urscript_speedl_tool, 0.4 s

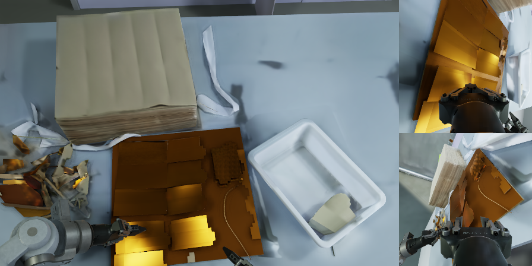R 79 942 193, -57 42 70, 49 86 -12, 46. L -152 967 260, 65 70 28, 65 -71 26, 0. Camera 1027, 0 87 50, 100 0 0

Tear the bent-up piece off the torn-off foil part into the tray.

speedl(in_tool([-0.021, -0.006, 0.022, 0.05, -0.02, 0.10]), a=5) # right
rq_move(140) # right
speedl(in_tool([-0.001, 0.001, 0.003, 0.00, -0.01, 0.00]), a=5) # left
rq_move(255) # left
